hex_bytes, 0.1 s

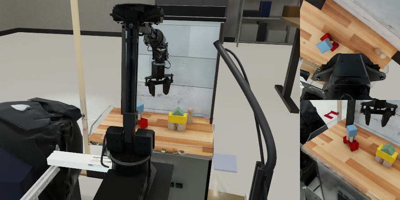R 33 322 826, 0 100 2, 93 -1 36, 41. Camera 451, 0 39 92, 100 -1 0

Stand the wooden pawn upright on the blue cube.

7F691E8467F780595E436
